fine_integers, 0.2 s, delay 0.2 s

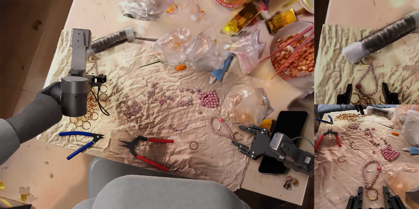R 238 -232 16, 42 79 -44, 88 -47 0, 39. L 414 191 30, 41 -3 -91, -8 -100 0, 60. Camera 102 3 1277, 18 0 -98, -2 -100 0
23801,-23197,1565,-19549,-11734,-12195,3903,41400,19051,3034,30528,-1261,6507,6042

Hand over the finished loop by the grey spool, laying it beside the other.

23820,-23199,1575,-19543,-11743,-12190,3907,41415,19109,1714,30539,-1203,6458,6066
